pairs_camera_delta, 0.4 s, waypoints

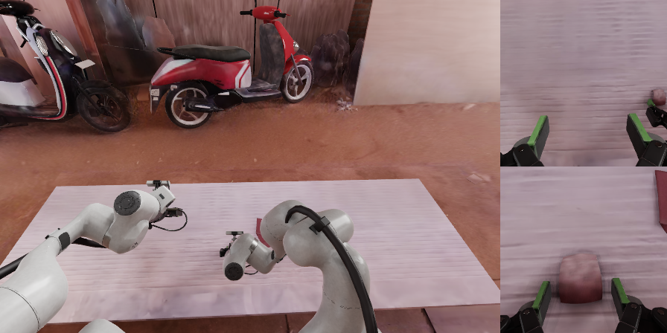R -78 421 1193, -6 10 99, 100 -3 6, 75. L -342 196 948, -4 29 96, 100 -2 5, 91. Camera 1159, 2 -70 -71

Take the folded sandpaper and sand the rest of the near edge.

R: position x=+0 y=+0 z=+0 grip=-40 | L: position x=+0 y=+0 z=+0 grip=-1
